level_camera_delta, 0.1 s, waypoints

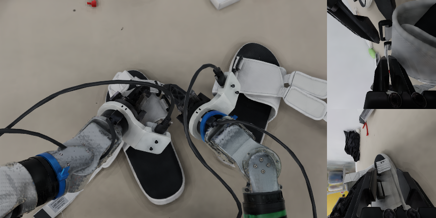R 16 607 332, -53 44 73, 49 85 -16, 36. L -33 592 331, 40 46 79, -44 86 -27, 2. Camera 661, 0 89 45, 100 0 0

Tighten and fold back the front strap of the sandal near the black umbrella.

R492506512500501500499 L501500500500498500498
